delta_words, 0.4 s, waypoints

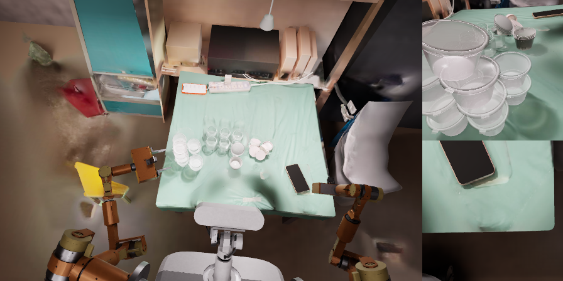R 532 1230 342, 3 96 27, 99 0 -12, 84. L -197 1266 501, 90 26 35, 33 13 -94, 84. Camera 1441, 2 90 43, 100 -2 0

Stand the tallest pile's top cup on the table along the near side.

R tipaway 0 L left 7 up 4 away 26 tipaway 16 ccw 8 tipright 9
